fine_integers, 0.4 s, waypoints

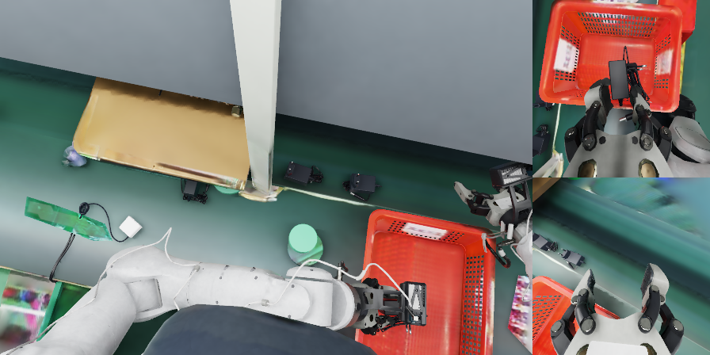R 514 -387 176, 73 42 -54, 50 -87 0, 84. L 215 -243 172, 9 -72 -69, -99 -13 1, 31. Camera 204 -1 1004, 25 6 -97, 22 -98 0
51412,-38747,17552,-24712,-6611,-13465,8400,21475,-24322,17181,18744,-16383,7945,3059

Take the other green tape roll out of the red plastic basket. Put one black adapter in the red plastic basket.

51412,-38747,17552,-24705,-6655,-13449,8402,19888,-33314,12581,18770,-16405,7958,909
